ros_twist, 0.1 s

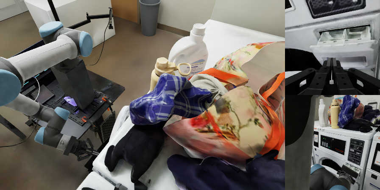R 397 -278 72, 80 33 -50, 20 -93 -30, 1. Camera 788 -429 954, -33 56 -76, 86 51 0

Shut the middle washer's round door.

twist: {linear: {x: -0.019, y: 0.008, z: 0.035}, angular: {x: 0.00, y: 0.00, z: 0.00}}
gripper: {position: 0.000}
